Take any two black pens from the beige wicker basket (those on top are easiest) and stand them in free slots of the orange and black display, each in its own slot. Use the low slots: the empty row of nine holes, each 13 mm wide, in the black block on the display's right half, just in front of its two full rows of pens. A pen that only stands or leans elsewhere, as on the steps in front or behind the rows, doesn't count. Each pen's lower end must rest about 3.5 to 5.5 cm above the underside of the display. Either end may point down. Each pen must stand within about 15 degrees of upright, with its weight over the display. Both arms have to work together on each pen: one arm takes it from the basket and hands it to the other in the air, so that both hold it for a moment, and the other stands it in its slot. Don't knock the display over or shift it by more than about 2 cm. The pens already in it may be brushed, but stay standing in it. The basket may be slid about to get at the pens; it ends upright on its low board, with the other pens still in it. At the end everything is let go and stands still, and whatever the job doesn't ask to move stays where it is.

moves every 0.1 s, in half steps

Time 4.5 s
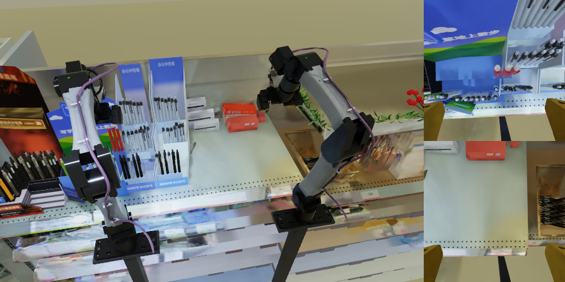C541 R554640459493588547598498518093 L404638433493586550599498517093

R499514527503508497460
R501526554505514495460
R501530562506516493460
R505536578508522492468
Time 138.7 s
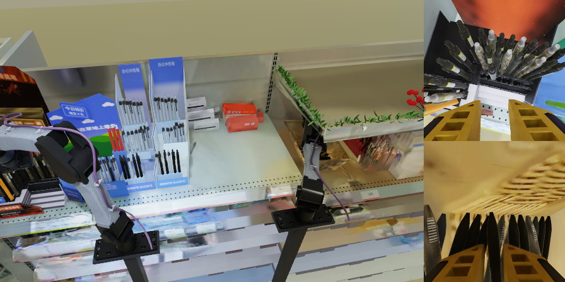C541 R640744506552580472506463407013 L336668414477582552590498543022

R489518487495502505500
R491518494
R491516494
R490518491497500505500
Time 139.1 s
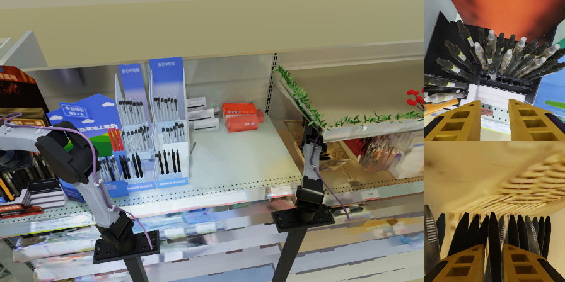C541 R640744507552580472506463407013 L336668414477582552590498543022

R488518489497500505500
R490518489497500505500
R491516494499502506500
R491516502
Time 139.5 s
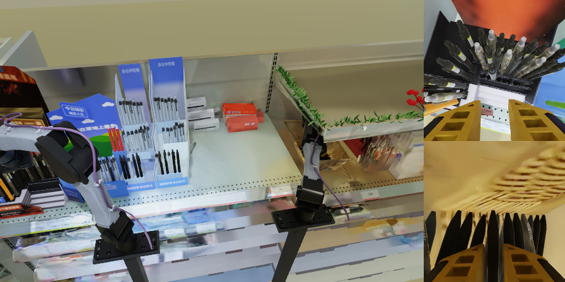C541 R639744505552580470507461408013 L336668414477582552590498543022

R491516502
R493516496
R492518492
R492516492
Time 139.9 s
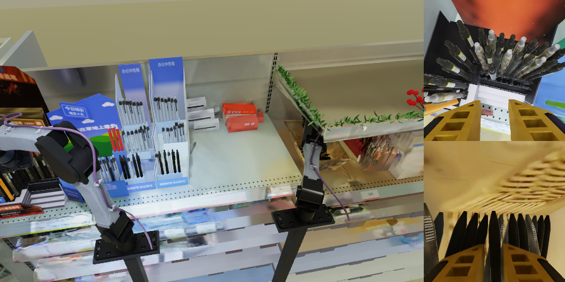C541 R639744506552580471507463407013 L336668414477582552590498543022

R492516492
R492516490
R492516490497500505500
R490516489497500505500
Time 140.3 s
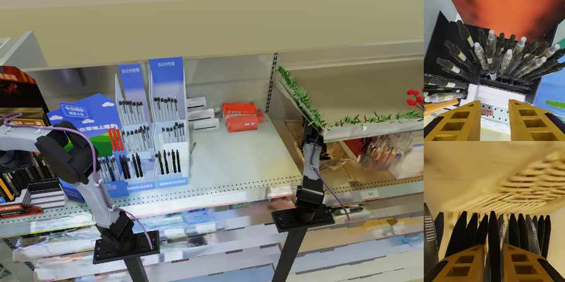C541 R639744506552580471507462408013 L336668414477582552590498543022

R492516490
R493516496
R494516500
R494516500
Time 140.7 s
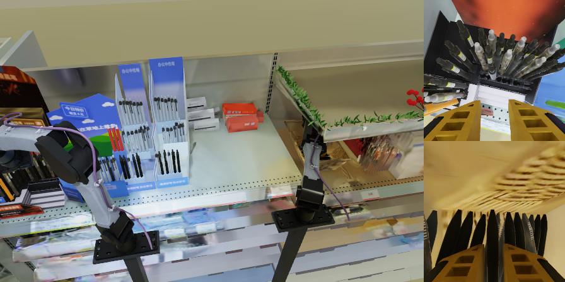C541 R639744505552580470507461408013 L336668414477582552590498543022

R494516500501502504495
R494516500501502504495
R494514499501502504495
R492516490497500503495
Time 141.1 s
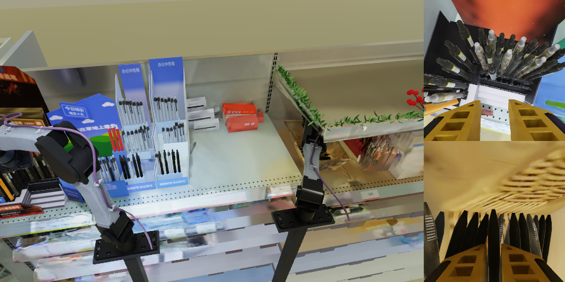C541 R639744506552581471507463407009 L336668414477582552590498543022

R492516490495500503495
R494516492497500503506
R494514499
R495504503498496493500
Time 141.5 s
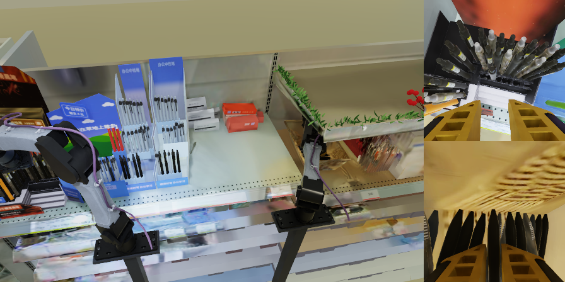C541 R639744505552580470507461408009 L336668414477582552590498543022

R499494506496492484500
R501482511494488476500
R503472513492486467500
R505460520492482459500
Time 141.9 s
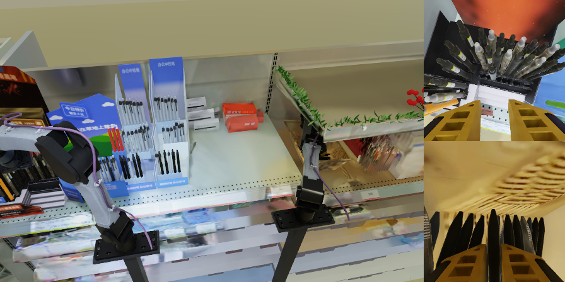C541 R639743506558576470507458409010 L336668414477582552590498543022

R507454520491480456500
R509450521489480456500
R511442523491480454500
R515448531487474462500
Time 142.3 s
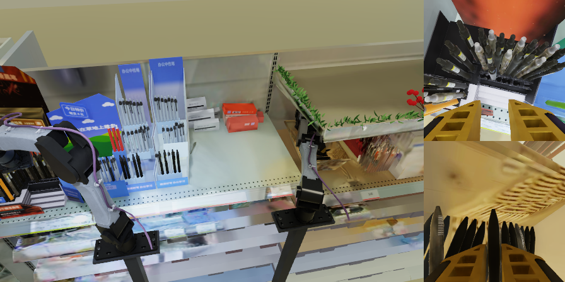C541 R640738508572564472508452413010 L336668414477582552590498543022

R514458533479468468500
R514462543474462473500
R514464549470458474500
R511466561470454472500
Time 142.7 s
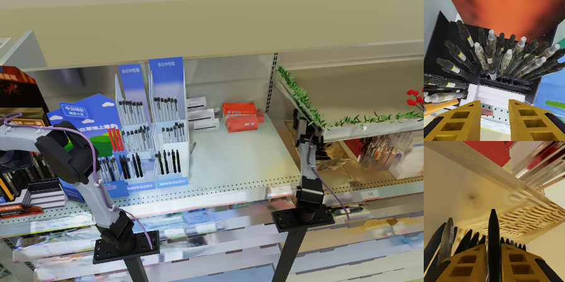C541 R642735512581554477518440422010 L336668414477582552590498543022

R507468568469454469500
R504464582470454463500
R500450595477456459500
R499460576486468465500
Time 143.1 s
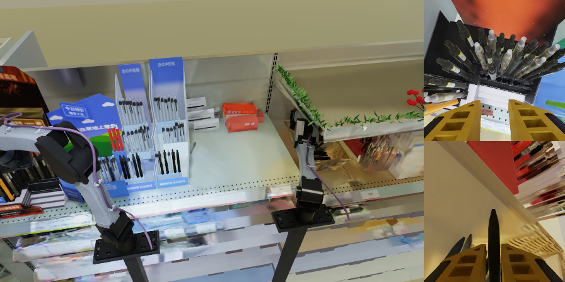C541 R643732521590543489527427438009 L336668414477582552590498543022

R495462569494476467500
R494460563500480469500
R495462561504484470500
R492470546505488474500
